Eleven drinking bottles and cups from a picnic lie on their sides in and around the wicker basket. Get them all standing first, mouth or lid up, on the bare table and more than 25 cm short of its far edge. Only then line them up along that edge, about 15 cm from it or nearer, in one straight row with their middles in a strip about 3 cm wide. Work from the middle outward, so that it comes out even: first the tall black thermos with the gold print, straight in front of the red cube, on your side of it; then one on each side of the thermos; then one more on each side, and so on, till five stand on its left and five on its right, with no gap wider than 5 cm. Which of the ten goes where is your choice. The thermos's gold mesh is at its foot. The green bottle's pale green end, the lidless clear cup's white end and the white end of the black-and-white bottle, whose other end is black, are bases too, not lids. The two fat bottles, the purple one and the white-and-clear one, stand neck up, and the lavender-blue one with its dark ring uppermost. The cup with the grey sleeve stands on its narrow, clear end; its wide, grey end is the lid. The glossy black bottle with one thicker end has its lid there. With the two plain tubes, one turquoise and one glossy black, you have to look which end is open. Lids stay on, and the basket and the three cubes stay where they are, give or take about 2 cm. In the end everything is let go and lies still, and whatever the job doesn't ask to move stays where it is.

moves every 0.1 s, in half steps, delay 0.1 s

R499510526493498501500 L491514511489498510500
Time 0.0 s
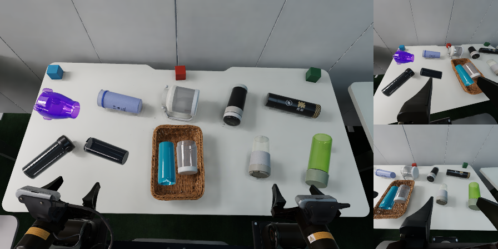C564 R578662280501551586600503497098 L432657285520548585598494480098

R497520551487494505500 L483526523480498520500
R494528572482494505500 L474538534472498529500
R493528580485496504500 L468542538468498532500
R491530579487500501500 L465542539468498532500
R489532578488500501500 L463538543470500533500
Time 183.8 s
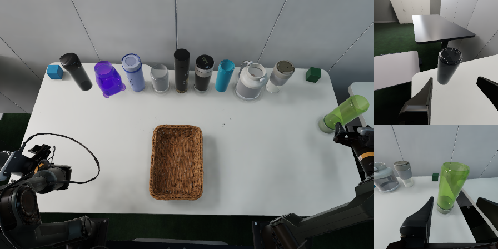C564 R660692341515533593599499485097 L364695305418550528531498595097

R502512495 L500508491
R502506496 L501506494
L501504498
hold
hold
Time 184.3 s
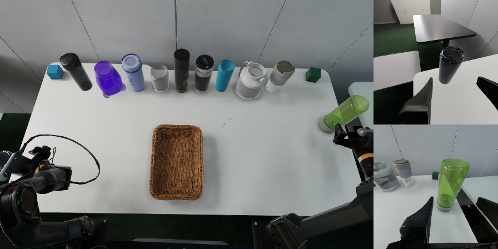C564 R660694340514533593599500485097 L364695304417550526531500595097

hold
hold
R505510528 L475512511
R509516552 L452524518
R507516549 L457520522
R504518550 L459520528504504500500
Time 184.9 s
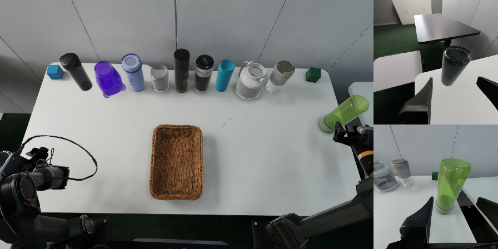C564 R662695343514533593599499485097 L361698303417550524529503596097

R505516548501502503500 L462520527505504498500
R510516546 L461520524
R506514536 L471514522
R505510528 L476512520
R504510526 L479510517
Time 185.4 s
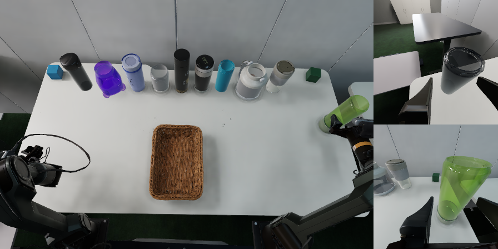C564 R662698353513532594599500486097 L352703307418551525531502595097

R505508524 L480508515
R503508523 L480506515
R504508521 L483504514
R502506516 L488502512
R502506516 L488502512
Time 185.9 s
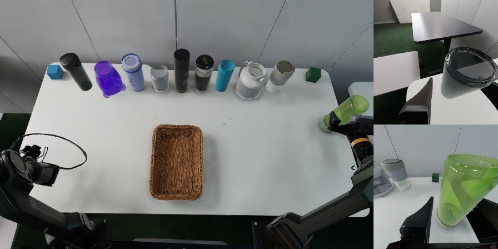C564 R663699356513532594599500486097 L349705308418551526531502595097

R501506518 L485502513
R502506514 L486500511
R502504510 L491498511
R499502506 L494496508
R499502506 L497496507
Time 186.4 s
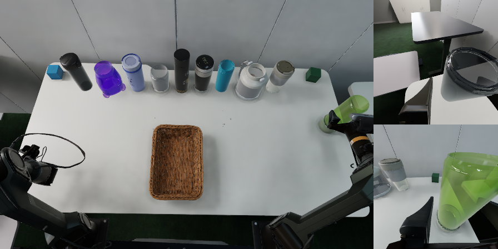C564 R663700358513533594599500486097 L347706309418551526531502595097

R499502506 L497496507
R500502504500502500460 L497496507504500502460
R500502504500502500460 L497496507502500501460
R499500502500502500460 L498498505502500501460
R499500502498500499460 L499498502502500501460
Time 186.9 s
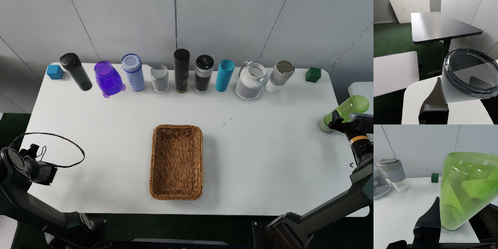C564 R664700359514533593599501484072 L347706309418551526531501595063

R497500501498500499460 L499498502500500500460
R498500499498500499460 L499498502500500500460
L500498500500500500460
hold
hold
hold
